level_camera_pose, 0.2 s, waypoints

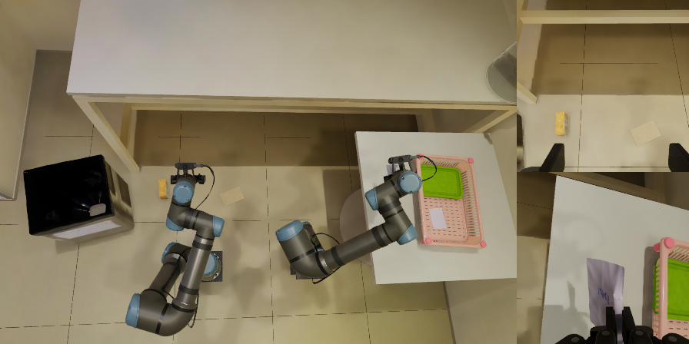R 727 1393 463, 33 86 39, 92 -38 7, 8. L -170 1576 494, -3 86 51, 100 1 4, 88. Camera 2373, 9 95 31, 100 -9 0
R682848366533586539592462507008 L458894373497586551600501504088

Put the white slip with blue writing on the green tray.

R691836360534585541592460507000
